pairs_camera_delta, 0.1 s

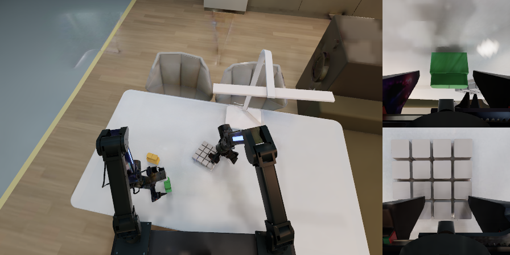R 127 139 1203, -28 38 88, 57 -67 47, 66. L -137 285 1094, 66 29 70, -23 -80 55, 84. Camera 1109, 0 -56 -83

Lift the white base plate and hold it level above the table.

R: position x=+1 y=+3 z=+4 rotation rx=+0.0 ry=+0.2 rz=-0.2 grip=-1 | L: position x=+3 y=+0 z=+6 rotation rx=+0.4 ry=-0.6 rz=-0.2
